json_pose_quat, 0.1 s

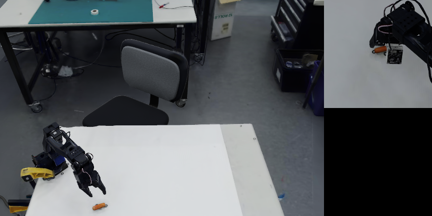R 263 6 62, 16 -3 -99, -62 -78 -8, 39. Camera 807 -232 949, -51 54 -67, 73 69 -1
{"arm": {"position": [0.263, 0.006, 0.062], "rotation": [0.013, -0.940, 0.331, -0.083], "gripper": 0.039}}

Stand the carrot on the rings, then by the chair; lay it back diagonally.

{"arm": {"position": [0.268, 0.000, 0.059], "rotation": [0.009, -0.944, 0.322, -0.078], "gripper": 0.038}}
